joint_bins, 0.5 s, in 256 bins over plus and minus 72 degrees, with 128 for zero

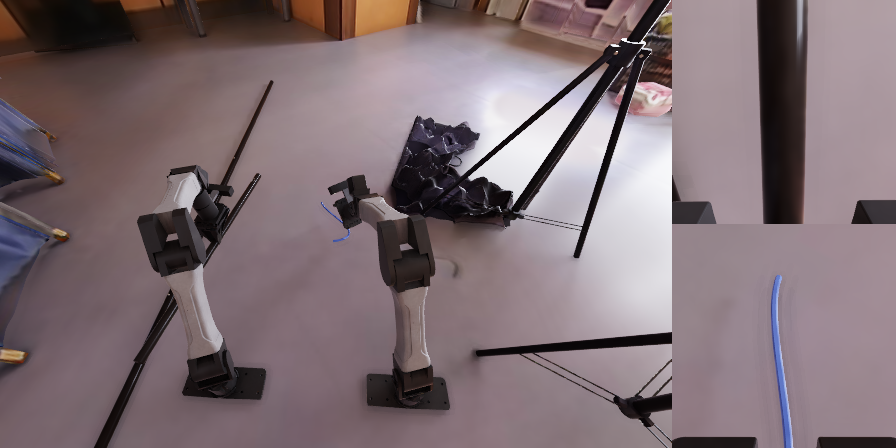R joints 16 124 94 -22 -12 -14, 499 -66 49, 53 37 -77, 56 -83 -1, 4. L joints 18 131 119 -75 4 26, 396 368 74, 7 -5 -100, -15 -99 4, 21. Camera -130 -66 800, 65 4 -76, 5 -100 -1

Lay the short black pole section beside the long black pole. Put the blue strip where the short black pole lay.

142 162 174 118 141 142 1 134 133 114 147 128 132 0
